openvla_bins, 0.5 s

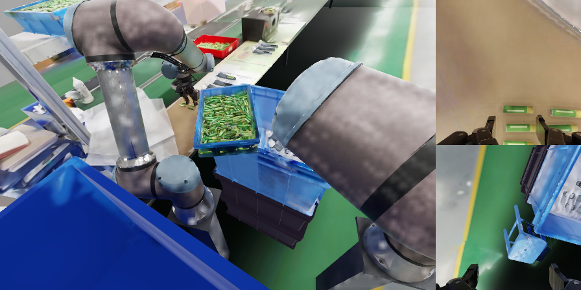R 593 -245 474, 24 26 93, -95 -12 28, 87. L -148 -237 1123, 14 67 73, -84 -30 45, 52. Camera 670, -14 -67 -73

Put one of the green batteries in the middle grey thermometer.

128 128 128 128 128 128 255 129 131 131 128 129 129 154
